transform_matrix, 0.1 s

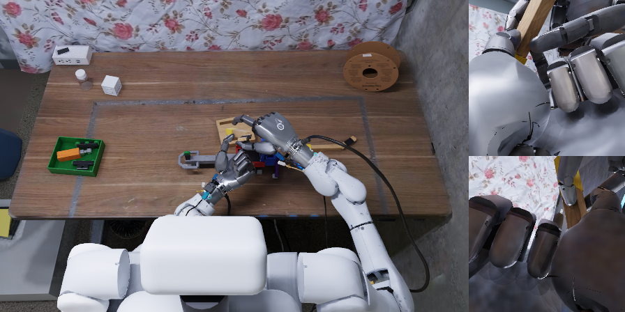R 463 -45 282, 32 75 -57, -75 -17 -64, 44, tips -58 -136 236, -56 -192 237, -23 -145 131, -4 -146 130, 13 -153 123. L 461 -40 276, 39 -5 92, 26 -95 -16, 14, tips -56 161 215, -58 184 215, -29 158 121, -10 158 117, 5 162 110. Camera -166 -42 1252, 50 1 -87, 1 -100 0
right matrix: 0.579 -0.748 0.324 0.463 -0.638 -0.168 0.751 -0.045 -0.507 -0.642 -0.575 0.282; gripper: 0.044; thumb: -0.058 -0.136 0.236; index: -0.056 -0.192 0.237; middle: -0.023 -0.145 0.131; ring: -0.004 -0.146 0.130; little: 0.013 -0.153 0.123
left matrix: -0.884 0.262 0.388 0.461 -0.303 -0.952 -0.046 -0.040 0.357 -0.158 0.920 0.276; gripper: 0.014; thumb: -0.056 0.161 0.215; index: -0.058 0.184 0.215; middle: -0.029 0.158 0.121; ring: -0.010 0.158 0.117; little: 0.005 0.162 0.110

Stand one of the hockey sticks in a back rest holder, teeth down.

right matrix: 0.580 -0.743 0.333 0.465 -0.642 -0.165 0.749 -0.039 -0.502 -0.648 -0.573 0.278; gripper: 0.040
left matrix: -0.884 0.263 0.387 0.461 -0.304 -0.952 -0.047 -0.040 0.356 -0.160 0.921 0.276; gripper: 0.000; thumb: -0.056 0.160 0.215
